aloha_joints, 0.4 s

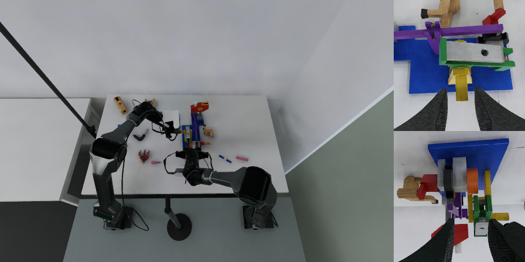R joints 67 103 -53 -74 47 -58, 291 -25 111, 80 1 -60, 1 100 3, 35. L joints -17 116 -87 -44 60 91, 389 48 107, 5 -58 -81, -100 -8 0, 30. Camera -120 -36 980, 50 -1 -87, 0 -100 1
[-0.300, 2.024, -1.521, -0.765, 1.046, 1.586, 0.32, 1.161, 1.796, -0.922, -1.299, 0.813, -1.016, 0.37]

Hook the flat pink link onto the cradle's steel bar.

[-0.234, 1.868, -1.488, -0.676, 1.108, 1.443, 0.32, 1.076, 1.747, -0.853, -1.089, 0.886, -0.926, 0.36]
